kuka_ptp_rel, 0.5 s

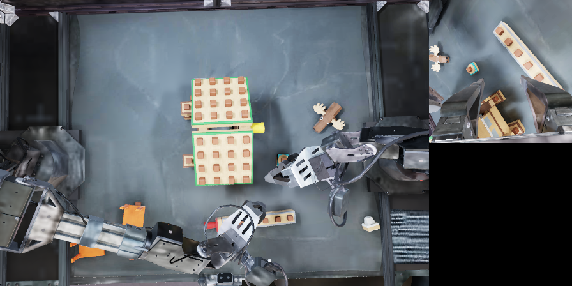R joints -7 -20 48 50 29 -158, -39 -104 159, -31 65 -70, 29 -64 -72, 8. L joints -22 24 0 33 41 -3, -132 -70 110, 16 -57 -80, -73 48 -49, 56. Camera -8 15 856, 7 1 -100, -3 -100 -1

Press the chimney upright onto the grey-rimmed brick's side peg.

R: PTP_REL {A1 -12.70, A2 2.56, A3 8.00, A4 24.19, A5 -3.55, A6 -0.82}
R: GRIP(0.0)
L: PTP_REL {A1 6.62, A2 11.16, A3 -23.52, A4 -25.32, A5 24.61, A6 45.19}
L: GRIP(56.9)
